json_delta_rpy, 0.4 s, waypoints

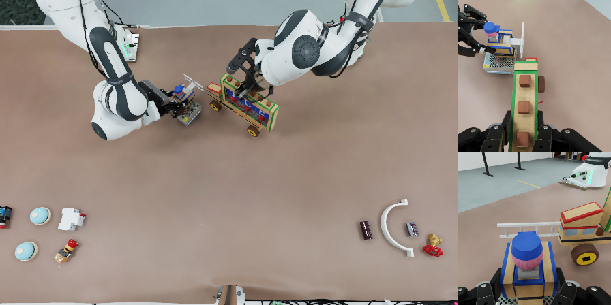R 282 -179 107, -65 57 -49, 66 76 1, 64. L 336 58 251, -32 -37 -87, -79 61 3, 32. Camera 861 37 1038, -35 -2 -94, -1 100 -2

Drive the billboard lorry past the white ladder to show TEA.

{"right": {"position": {"x": 0.8, "y": -1.9, "z": -2.0}, "rotation": {"roll": -1.0, "pitch": -0.3, "yaw": -0.2}, "grip": 0.27}, "left": {"position": {"x": 2.0, "y": -4.0, "z": -8.0}, "rotation": {"roll": -1.6, "pitch": -1.5, "yaw": -1.5}, "grip": 0.00}}
